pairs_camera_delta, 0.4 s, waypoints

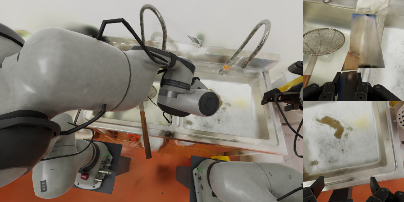R 509 20 585, 4 33 94, 94 30 -14, 85. L 129 -10 737, -8 -6 99, 99 -8 8, 33. Camera 1023, 0 -41 -91

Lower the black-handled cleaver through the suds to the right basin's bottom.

R: position x=+17 y=+1 z=-2 rotation rx=-0.1 ry=-0.2 rz=+0.8 grip=-1 | L: position x=+60 y=+24 z=-2 rotation rx=-5.1 ry=+2.1 rz=+4.2 grip=-33
